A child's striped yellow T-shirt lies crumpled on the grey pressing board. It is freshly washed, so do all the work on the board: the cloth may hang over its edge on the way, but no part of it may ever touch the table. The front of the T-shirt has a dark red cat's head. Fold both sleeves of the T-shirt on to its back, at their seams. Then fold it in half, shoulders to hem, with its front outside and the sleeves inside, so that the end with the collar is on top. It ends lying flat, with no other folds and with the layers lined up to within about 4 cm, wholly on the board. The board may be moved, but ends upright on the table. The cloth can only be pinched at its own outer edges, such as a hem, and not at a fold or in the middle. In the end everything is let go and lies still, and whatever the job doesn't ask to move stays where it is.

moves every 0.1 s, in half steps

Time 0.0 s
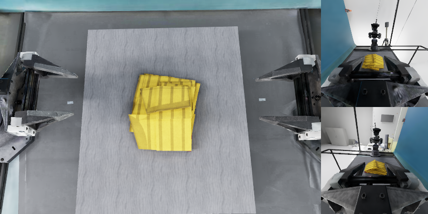C574 R543628292400504498498495600068 L459626293600502500500499400068

R504498501500500485483 L496500501500500515484
R507498504499502470483 L489498501499500529484
R507490504499502464490 L487490502499500535491
R507482504497502463500 L487482502501500536500
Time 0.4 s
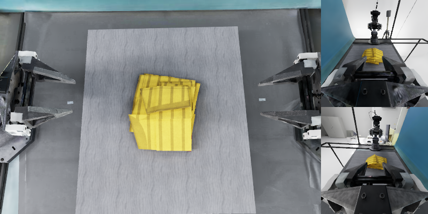C574 R544630292403522499498496600052 L457629293598522500500499400053

R509482505497500461500 L487482502501500536500
R509484505497500461500 L485480502499500535500
R507484504495502461500 L486482504501500538500
R506484502497502461500 L486484506501500538500
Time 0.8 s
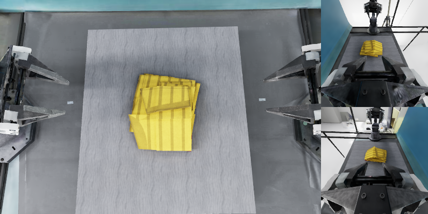C574 R546629293411546499498498600051 L454628292589546498499499400053

R508484502499502462500 L487486508501498538500
R510486503499502462500 L487484508501496538500
R508484502497500461500 L486482506501498538500
R507482504497500461500 L486482506501498538500
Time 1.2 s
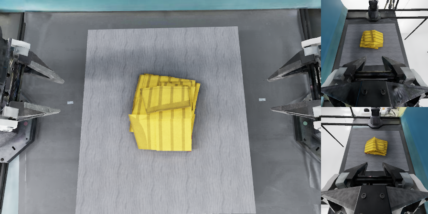C574 R548629294426567500499499600051 L451628293574567499499499400053

R509482505500502460500 L486484504501498538500
R510484503499502462500 L486484506501498538500
R510484503499502462500 L486484504501500536500
R510484501499500462500 L484484503501500536500
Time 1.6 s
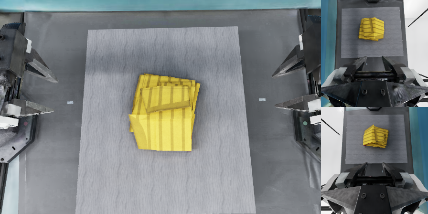C574 R551628295445584500500500600051 L448628293555584499499500400053

R506484502499500477500 L491484503500498521500
R502486501499500491500 L497484503500498508500
R497488501 L501486503
R497488501 L501486503
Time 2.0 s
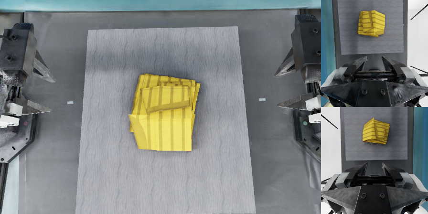C574 R551627295452588500500501600051 L447628293547588499499500400053

R497488501 L501486503
R497488501 L501486503
R497492501 L501488504
R497494501 L501494504
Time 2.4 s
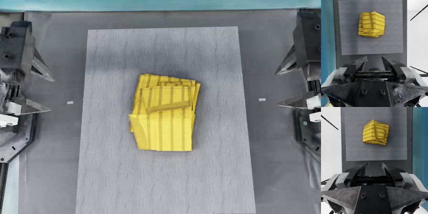C574 R551626295451587500501501600051 L447627293548588499499500400053

R500498500 L499496502
hold
hold
hold
L503502503501516496500
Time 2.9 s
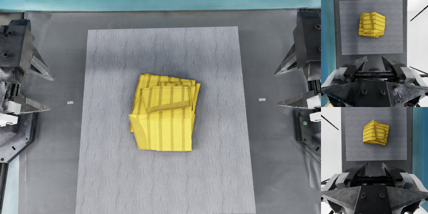C574 R551626295451587500500501600051 L448626293549587499498500400053

L511508505500532494500
L515514511499538491500
L519522512496538492500
L524528512495540494500
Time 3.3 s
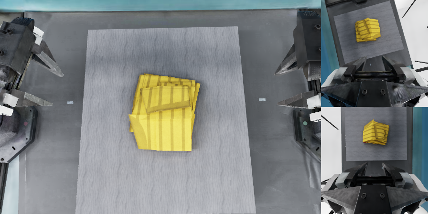C574 R551626295451587500500501600051 L451626296553584487473502404053

L526532512495540496500
L528532511495540496500
L528534511495540496500
L528534511493542496500
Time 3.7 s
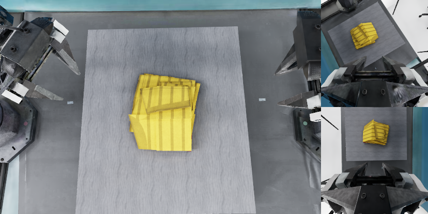C574 R551626295451587500500501600051 L456630299551582473449504414053

L531532514493542496500
L533530515493542496500
L537526516494542494500
L537526516494542494500
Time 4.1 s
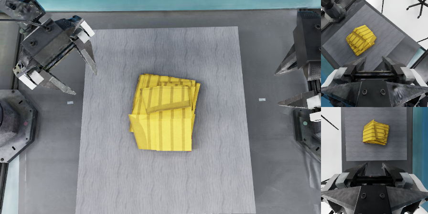C574 R551626295451587500500501600051 L462636302545579459428505431053

L536526518494540492500
L537528516494542492500
L536526518494542492500
L536528518494542494500
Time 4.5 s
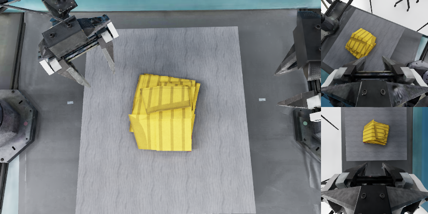C574 R551626295451587500500501600051 L468641306536577447412509453053

L534528517494542492500
L533528515494542492500
L531528514494542492500
L531526514494542492500
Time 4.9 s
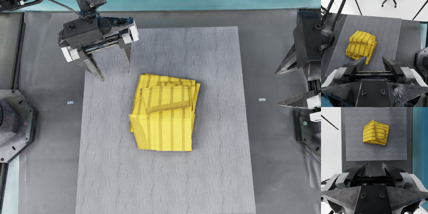C574 R551626295451587500500501600051 L474646309526575439404513474052

L529526515496544492500
L524528512496544492500
L523526507496544492500
L513516498497530497500
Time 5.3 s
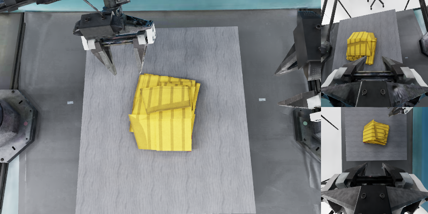C574 R551626295451587500500501600051 L479652314514573433402517499052

L510514495497520497500
L510512495497516497500
L509514492497514497500
L507510492497512497500
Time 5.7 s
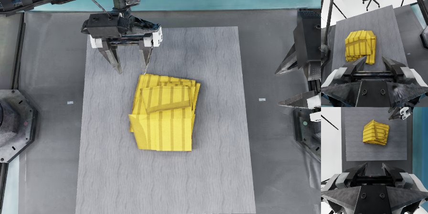C574 R551626295451587500500501600051 L482656315508573432402519508052

L507508492497510497500
L505506491498510499500
L505506491498510499500
L503506490496510499500
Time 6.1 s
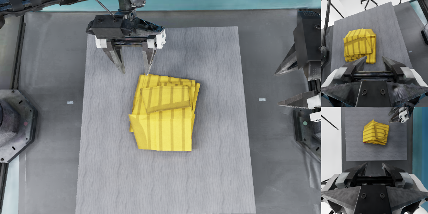C574 R551626295451587500500501600051 L483659316506573432403519512052

L504500489497508497500
L500496487498506499500
L498492487498506499500
L498492487
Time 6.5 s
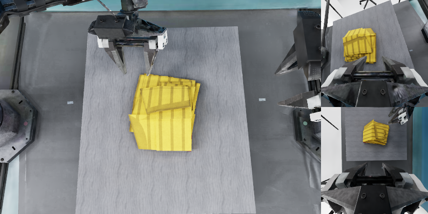C574 R551626295451587500500501600051 L483660317505573432403519514052

L498492487
L498492487
L498492487
L499494491
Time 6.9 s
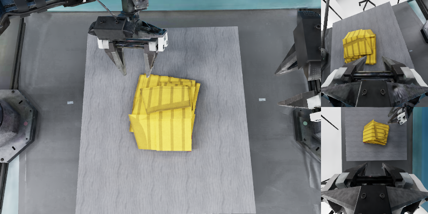C574 R551626295451587500500501600051 L483660315504572431403520515052

L499494496
L499494497
L499496497
hold
L498496499
hold
L504514499
L511526499
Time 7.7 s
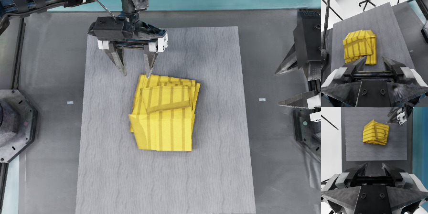C574 R551626295451587500500501600051 L484660315504572431403521516052

L513534500
L511540499
L506538500
L502534501
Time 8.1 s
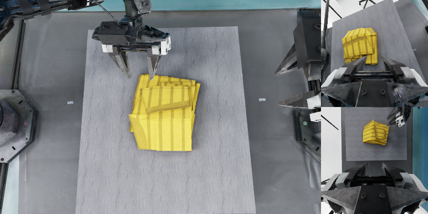C574 R551626295451587500500501600051 L485663315505573432404522516052

L500534500
L500536500
L500532500
L500532500
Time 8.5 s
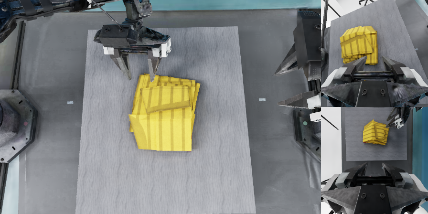C574 R551626295451587500500501600051 L486665315505573432404522516052

L500532500
L498528499
L498522499
L498520499
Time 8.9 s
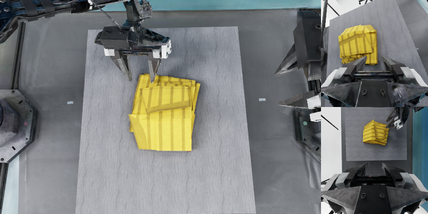C574 R551626295451587500500501600051 L486667315505573432404522516052

L498518499
L498518499
L498518499
L500514500
L498508499
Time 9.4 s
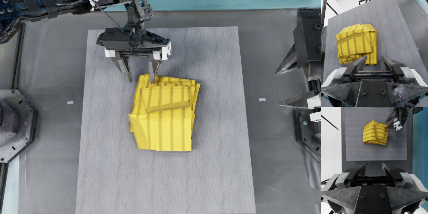C574 R551626295451587500500501600051 L485669315504572431403520515052

L499504502
hold
hold
hold
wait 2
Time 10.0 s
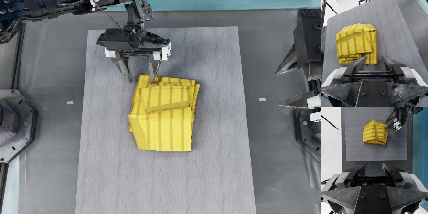C574 R551626295451587500500501600051 L485669315504572431403520515052

L500496500501500498460
L499492502500500500460
L500494500500500500463
L499494502502500501479
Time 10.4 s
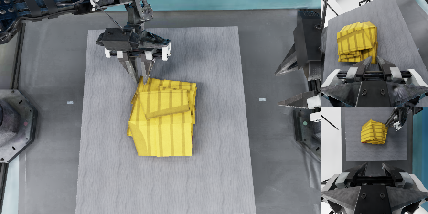C574 R551626295451587500500501600051 L485669314504571430403521515015

L499496502502500501486
L499496502502500501487
L499496502502500501487
hold
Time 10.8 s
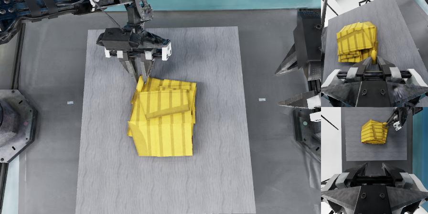C574 R551626295451587500500501600051 L485669314504572430403521516014

L500496500
L501494503
L501496503
hold
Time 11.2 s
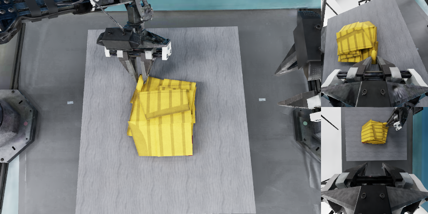C574 R551626295451587500500501600051 L485669315504572431403520516014

hold
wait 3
L501452498498500493490
L501406498497500489490
L503368499498500480490
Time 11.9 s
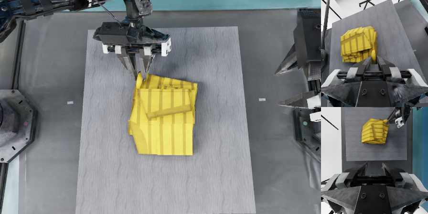C574 R551626295451587500500501600051 L485660314505571430404522516014

L504356499498498474490
L504358499497494470490
L504358499496492465490
L506360502495490463490
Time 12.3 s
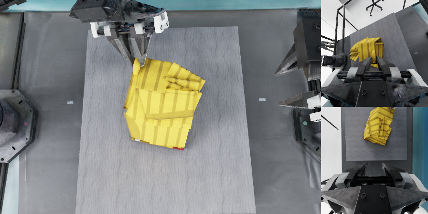C574 R551626295451587500500501600051 L487637313518568429409538514014

L506358502494486460490
L505364506495478461490
L504368508497472461490
L503378509501466465490
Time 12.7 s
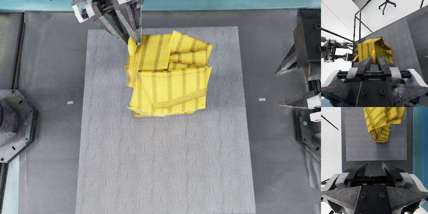C574 R551626295451587500500501600051 L487615313540561432418557502014

L506388508500464466490
L505398512501462471490
L503408511502460473490
L503420516501458475490
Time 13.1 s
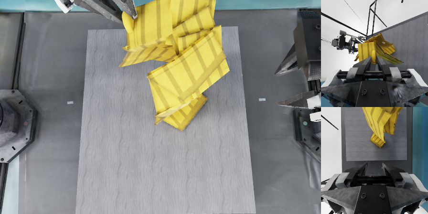C574 R551626295451587500500501600051 L488598314561555443428569489014

L502426521503458478490
L504434526504456480490
L504440528505456483490
L503446530505456485490
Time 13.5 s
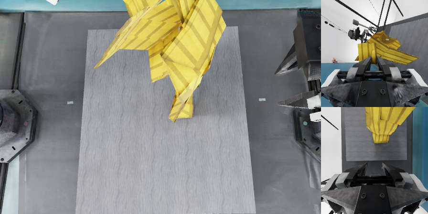C574 R551626295451587500500501600051 L487584318582547467444578473014

L504448528504458487490
L506452529505458489490
L506452533507456490490
L507446538510456488490
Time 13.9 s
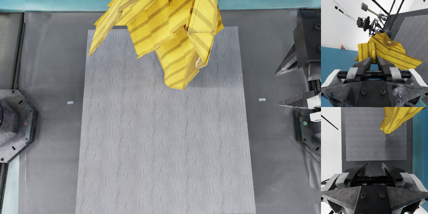C574 R551626295451587500500501600051 L487576323589544491456581462014

L506446542510456488490
L505448545509456490490
L505450552511456491490
L504450556511456491490
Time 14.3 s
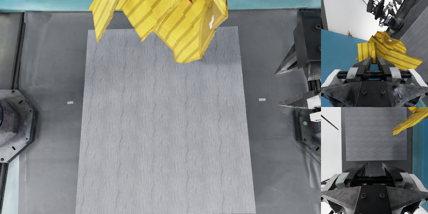C574 R551626295451587500500501600051 L486567330590540517471585456014

L506454561511456493490
L511464571509454497490
L514474576509454499490
L514480582510456501490
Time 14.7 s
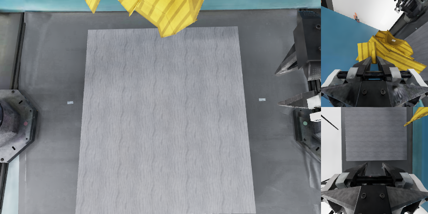C574 R551626295451587500500501600051 L485561339584537540485587453014

L512482581510460501490
L513488567508470500490
L514494557506478500490
L514498550504482499490
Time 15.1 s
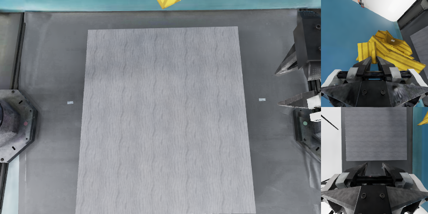C574 R551626295451587500500501600051 L486557350574535558494589455014

L510500549502484501490
L508502547502486501490
L508502542502488501490
L507502538502490501490
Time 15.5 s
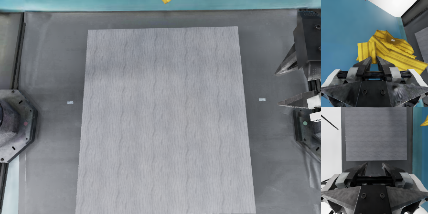C574 R551626295451587500500501600051 L486557355570535562496589455014

L508504536502490501490
L508504534502490501490
L508504534503490499490
L507506531502492501490
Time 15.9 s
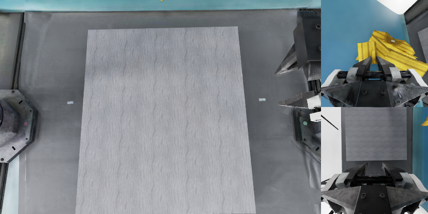C574 R551626295451587500500501600051 L486556358568535565498589454014

L508504528502494501490
L507504523
L507506519
L507506519
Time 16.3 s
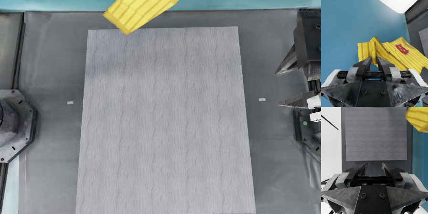C574 R551626295451587500500501600051 L486556359567535566499589454014

L507506519
L505502512
L502498507
hold
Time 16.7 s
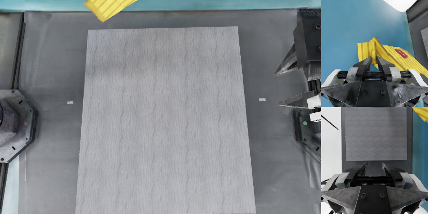C574 R551626295451587500500501600051 L487557361566534567499589455014

hold
hold
hold
hold
